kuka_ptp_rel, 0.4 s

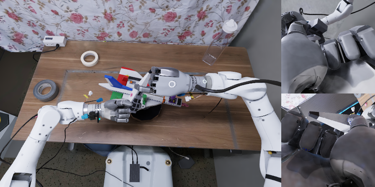R joints -20 -56 -21 -111 -54 57 -18, 432 -2 410, 39 66 -64, 6 -71 -70, 22, tips -37 -152 231, -36 -185 234, -13 -144 135, 8 -147 132, 28 -154 129. L joints 49 44 8 -113 -89 59 -32, 372 26 377, -40 -64 66, 9 -74 -66, 25, tips -59 149 224, -60 184 225, -25 147 126, -5 154 128, 13 161 121. Camera 149 4 947, 43 0 -90, 2 -100 1

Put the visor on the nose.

R: PTP_REL {A1 -0.07, A2 -0.07, A3 0.11, A4 0.01, A5 0.03, A6 0.05, A7 -0.05}
R: GRIP(0.2)
L: PTP_REL {A1 -1.46, A2 1.26, A3 1.77, A4 0.18, A5 -1.93, A6 -1.20, A7 1.12}
L: GRIP(0.0)
